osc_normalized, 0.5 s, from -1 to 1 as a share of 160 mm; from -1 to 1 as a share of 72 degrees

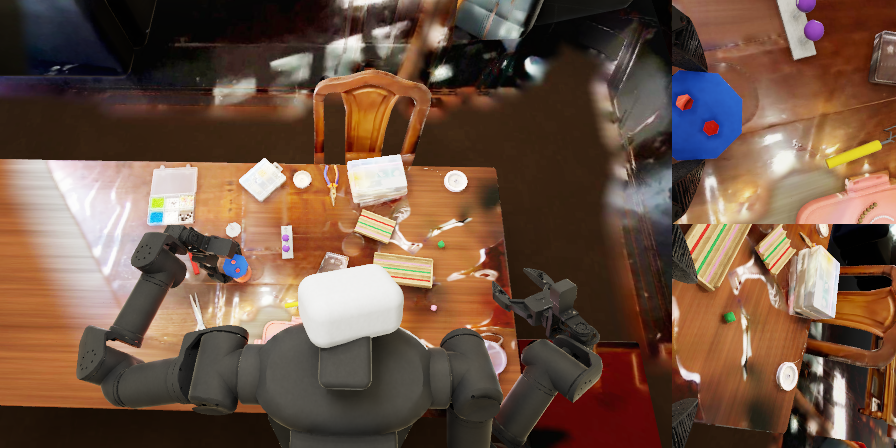R 269 -445 232, 75 31 -58, 38 -93 -1, 92. L 314 334 95, -9 -38 -92, -97 22 0, 72. Camera -5 8 1345, 35 1 -94, 2 -100 -1

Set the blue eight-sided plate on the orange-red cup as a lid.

[0.000, 0.000, 0.000, 0.000, 0.000, 0.000, -1.00, -0.001, 0.003, -0.023, -0.046, 0.016, -0.001, 0.32]
